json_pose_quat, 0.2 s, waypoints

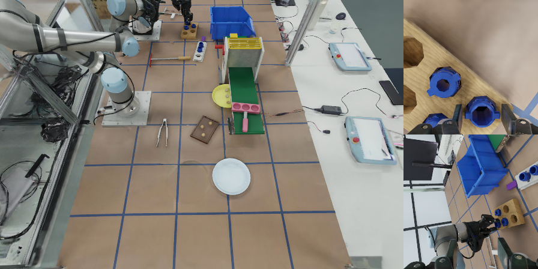R 227 22 365, 52 73 -44, -26 -36 -90, 50. L 330 409 42, 0 0 -100, -53 85 0, 49. Camera 427 -1124 998, 0 50 -87, 100 -1 -1
{"right": {"position": [0.227, 0.022, 0.365], "rotation": [0.504, -0.808, 0.259, -0.161], "gripper": 0.050}, "left": {"position": [0.330, 0.409, 0.042], "rotation": [0.001, -0.275, 0.961, -0.001], "gripper": 0.049}}

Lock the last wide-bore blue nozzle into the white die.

{"right": {"position": [0.227, 0.021, 0.365], "rotation": [0.503, -0.809, 0.257, -0.162]}, "left": {"rotation": [0.001, -0.275, 0.962, -0.001], "gripper": 0.046}}
